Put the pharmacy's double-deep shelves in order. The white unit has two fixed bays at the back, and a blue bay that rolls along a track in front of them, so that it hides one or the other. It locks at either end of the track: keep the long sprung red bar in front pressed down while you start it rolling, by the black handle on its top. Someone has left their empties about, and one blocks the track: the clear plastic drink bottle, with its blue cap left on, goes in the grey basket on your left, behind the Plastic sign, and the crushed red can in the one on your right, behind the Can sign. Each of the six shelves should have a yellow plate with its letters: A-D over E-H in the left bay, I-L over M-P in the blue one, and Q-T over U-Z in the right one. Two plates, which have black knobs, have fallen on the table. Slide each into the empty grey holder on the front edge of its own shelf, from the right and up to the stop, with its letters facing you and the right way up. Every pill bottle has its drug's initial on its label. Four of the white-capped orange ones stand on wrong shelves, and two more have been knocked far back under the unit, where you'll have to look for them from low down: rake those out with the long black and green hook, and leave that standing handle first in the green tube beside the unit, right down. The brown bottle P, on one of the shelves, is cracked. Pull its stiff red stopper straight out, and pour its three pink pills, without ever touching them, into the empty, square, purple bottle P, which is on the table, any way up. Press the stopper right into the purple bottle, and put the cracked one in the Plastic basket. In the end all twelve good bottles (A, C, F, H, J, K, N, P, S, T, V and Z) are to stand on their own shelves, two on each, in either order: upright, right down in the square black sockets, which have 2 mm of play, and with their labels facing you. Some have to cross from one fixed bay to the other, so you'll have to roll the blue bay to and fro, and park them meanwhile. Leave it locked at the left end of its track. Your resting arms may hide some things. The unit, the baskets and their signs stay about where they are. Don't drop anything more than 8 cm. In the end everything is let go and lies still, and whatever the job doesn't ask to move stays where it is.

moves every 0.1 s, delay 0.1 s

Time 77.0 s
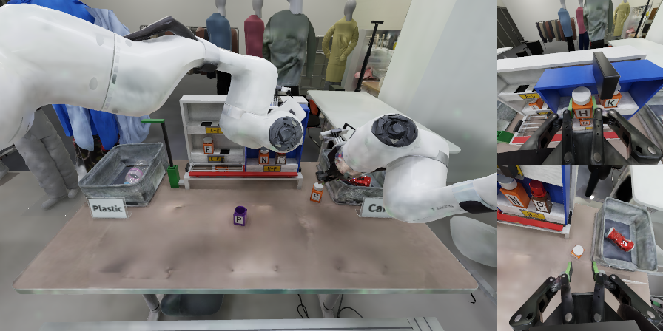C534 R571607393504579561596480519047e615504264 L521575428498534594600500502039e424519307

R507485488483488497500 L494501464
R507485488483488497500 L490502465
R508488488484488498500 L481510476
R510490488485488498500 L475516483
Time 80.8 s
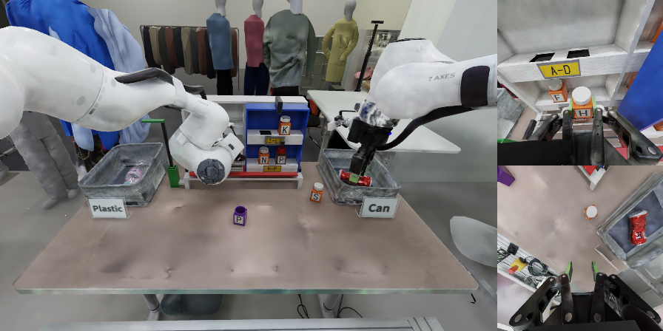C534 R584595378500600500569500573047e626506268 L480606441497534594600500503039e415520311

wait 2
L500500510
L500500520
L500502527
L500504524
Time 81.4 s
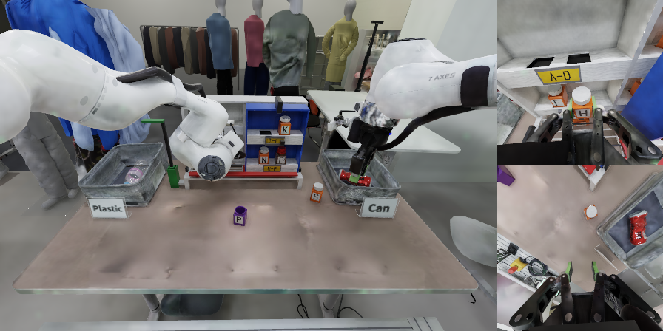C534 R584595378500600500569500573047e626506268 L480606446497534594600500503039e414521313

L501501515501500500490
L502501512
L501503511
L501504512
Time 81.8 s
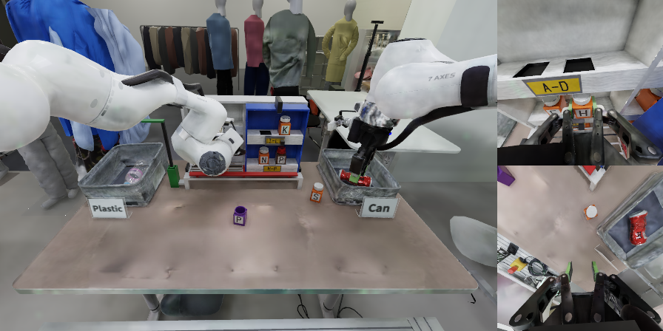C534 R584595378500600500569500573047e626506268 L479607452497533594600500503039e414525318

L501505507
L502506502
L501507500
L500507501
